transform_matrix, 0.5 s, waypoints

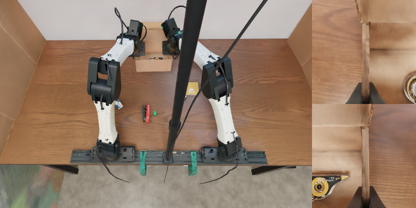R 527 -18 147, 54 6 -84, 5 -100 -4, 6. L 518 168 151, 57 5 -82, 5 -100 -3, 6. Camera -182 41 890, 46 2 -89, 1 -100 -2
right matrix: 0.838 0.051 0.544 0.527 0.020 -0.998 0.063 -0.018 0.546 -0.041 -0.837 0.147; gripper: 0.006
left matrix: 0.819 0.049 0.572 0.518 0.023 -0.998 0.051 0.168 0.573 -0.029 -0.819 0.151; gripper: 0.006

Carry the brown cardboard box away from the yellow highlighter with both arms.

right matrix: 0.858 0.082 0.508 0.523 0.078 -0.997 0.029 -0.021 0.508 0.014 -0.861 0.091; gripper: 0.000
left matrix: 0.855 0.098 0.509 0.512 0.080 -0.995 0.057 0.168 0.512 -0.008 -0.859 0.092; gripper: 0.000
